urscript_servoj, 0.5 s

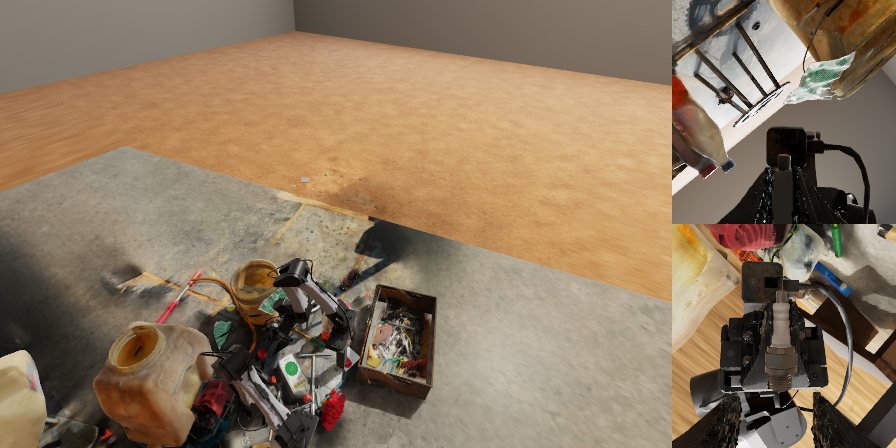R joints 8 127 21 65 -63 99, 254 -43 300, 20 93 -32, -77 -5 -64, 37. L joints -18 141 29 77 51 -107, 279 -1 264, 25 -90 -35, 76 -4 65, 11. Camera -241 499 1572, 27 -72 -64, -94 -35 0
servoj([0.1416, 2.2222, 0.3615, 1.1311, -1.1082, 1.7271]) # right
rq_move(155) # right
servoj([-0.3108, 2.4574, 0.5090, 1.3373, 0.8918, -1.8628]) # left
rq_move(224) # left

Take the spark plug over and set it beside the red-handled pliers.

servoj([0.2347, 2.3146, 0.3763, 1.3273, -1.0125, 1.8337]) # right
rq_move(158) # right
rq_move(255) # left
